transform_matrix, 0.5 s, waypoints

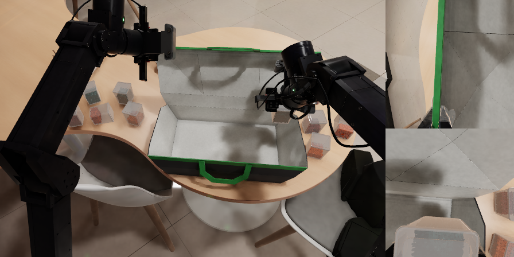R 452 -216 159, 47 -3 -88, -6 -100 0, 49. L 565 103 270, 59 -56 -58, -67 6 -74, 5. Camera 0 -1 704, 57 4 -82, 2 -100 -4
right matrix: 0.881 -0.059 0.469 0.452 -0.050 -0.998 -0.031 -0.216 0.470 0.004 -0.883 0.159; gripper: 0.049
left matrix: -0.450 -0.675 0.585 0.565 -0.824 0.062 -0.563 0.103 0.343 -0.735 -0.584 0.270; gripper: 0.005

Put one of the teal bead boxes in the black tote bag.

right matrix: 0.912 -0.078 0.402 0.457 -0.070 -0.997 -0.035 -0.177 0.404 0.004 -0.915 0.100; gripper: 0.035
left matrix: -0.449 -0.674 0.587 0.565 -0.826 0.062 -0.561 0.103 0.342 -0.736 -0.584 0.270; gripper: 0.000
